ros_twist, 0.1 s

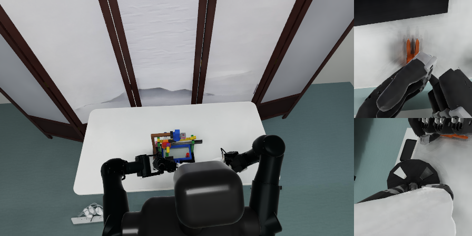R 289 -157 38, -52 28 -81, 84 35 -42, 19, tips -18 142 184, -14 179 188, -25 143 149, -46 148 144, -68 151 138. L 286 -39 6, -27 -2 -96, -8 -100 4, 14, tips 45 121 189, 46 178 194, 49 130 149, 69 134 140, 89 138 129. Camera -104 41 1182, 57 -2 -82, -4 -100 -1

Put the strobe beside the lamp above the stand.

right_twist: {linear: {x: 0.004, y: 0.004, z: 0.002}, angular: {x: 0.06, y: -0.07, z: 0.01}}
right_gripper: {position: 0.000}
right_thumb: {thumb_x: 0.000, thumb_y: 0.000, thumb_z: 0.000}
right_index: {index_x: 0.000, index_y: 0.000, index_z: 0.000}
right_middle: {middle_x: 0.000, middle_y: 0.000, middle_z: 0.000}
right_ring: {ring_x: 0.000, ring_y: 0.000, ring_z: 0.000}
right_little: {little_x: 0.000, little_y: 0.000, little_z: 0.000}
left_twist: {linear: {x: 0.000, y: 0.000, z: 0.000}, angular: {x: 0.00, y: 0.00, z: 0.00}}
left_gripper: {position: 0.027}
left_thumb: {thumb_x: -0.001, thumb_y: -0.011, thumb_z: 0.001}
left_index: {index_x: -0.004, index_y: 0.033, index_z: -0.001}
left_middle: {middle_x: 0.000, middle_y: 0.000, middle_z: 0.000}
left_ring: {ring_x: 0.000, ring_y: 0.000, ring_z: 0.000}
left_little: {little_x: 0.000, little_y: 0.000, little_z: 0.000}
